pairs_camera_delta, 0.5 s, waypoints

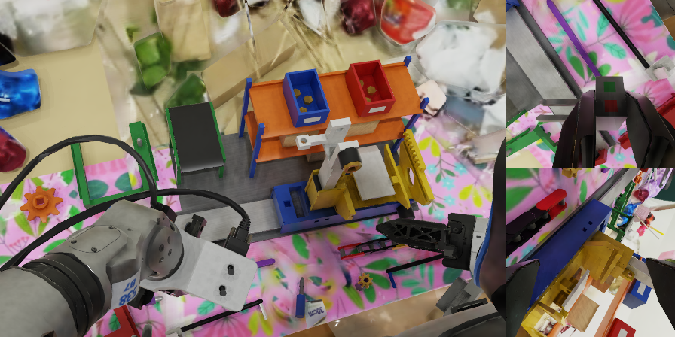R 169 77 705, -89 -10 44, -42 -18 -89, 80. L -72 117 633, 16 36 92, -35 89 -29, 19. Camera 715, 10 -45 -89

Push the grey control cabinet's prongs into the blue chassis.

R: position x=+0 y=+8 z=-3 rotation rx=-0.6 ry=-0.4 rz=-0.9 grip=+1 | L: position x=+33 y=-3 z=+4 rotation rx=-0.5 ry=+5.0 rz=-6.1 grip=-12
